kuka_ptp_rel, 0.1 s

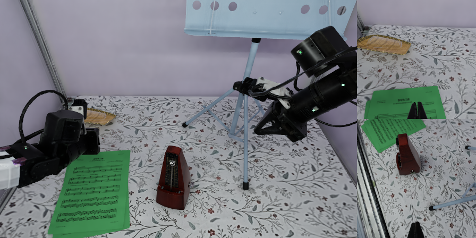R joints 37 81 98 -75 -20 -26, 220 -165 312, 22 56 -80, 93 -37 -1, 0. L joints -31 67 39 -4 -27 -18, 337 279 182, 88 -2 -47, 0 -100 3, 0. Camera -165 8 671, 76 2 -65, 2 -100 -1

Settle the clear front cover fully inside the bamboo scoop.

L: PTP_REL {A1 2.84, A2 2.11, A3 2.36, A4 -0.88, A5 2.17, A6 1.41}
